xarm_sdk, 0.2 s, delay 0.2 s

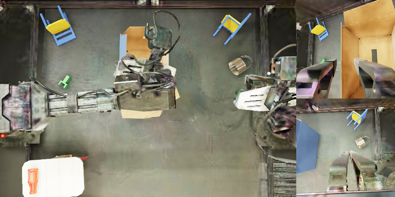R 107 -267 245, 66 12 -74, 8 -99 -9, 0. L 149 44 229, 51 39 -76, -1 -89 -46, 32. Camera -11 -10 848, 10 1 -99, 1 -100 -1
right.set_servo_cartesian([107.1, -266.7, 244.9, -173.3, -41.5, 0.1])
right.set_gripper_position(0)
left.set_servo_cartesian([148.9, 43.6, 228.7, -149.1, -26.9, -15.7])
left.set_gripper_position(517)

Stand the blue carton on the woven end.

right.set_servo_cartesian([106.9, -266.9, 244.7, -173.3, -41.6, 0.1])
left.set_servo_cartesian([163.5, 57.9, 205.6, -149.8, -27.4, -15.0])
left.set_gripper_position(506)
